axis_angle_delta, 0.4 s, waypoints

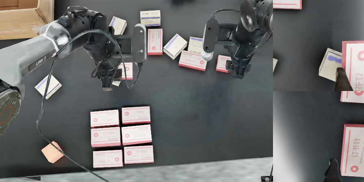R 324 -218 51, -2 -1 -100, 97 -24 -2, 55. L 304 66 73, -1 -16 -99, -100 3 0, 38. Camera -3 -1 853, 31 3 -95, -3 -100 -4

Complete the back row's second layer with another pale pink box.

right position: 0.1 0.0 -3.6; rotation: 0.15 -0.33 -0.93 0.6; gripper: 5.6
left position: 0.0 0.0 0.0; gripper: 3.0
